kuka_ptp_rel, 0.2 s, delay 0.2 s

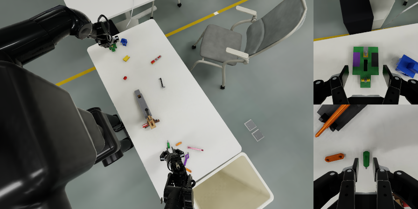R joints 53 -33 -23 58 -125 0 23, 310 -257 42, 11 32 -94, -95 31 0, 27. L joints -60 22 83 -40 126 7 -8, 279 599 48, 8 49 -87, 99 -15 1, 71. Camera 280 -142 846, 11 21 -97, 89 -46 0

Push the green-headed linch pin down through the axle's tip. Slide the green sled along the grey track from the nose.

R: PTP_REL {A1 -0.36, A2 0.67, A3 0.05, A4 -0.84, A5 0.07, A6 -0.19, A7 0.01}
R: GRIP(27.3)
L: PTP_REL {A1 1.14, A2 -0.15, A3 -0.22, A4 1.65, A5 -0.21, A6 0.42, A7 -0.45}
L: GRIP(71.8)
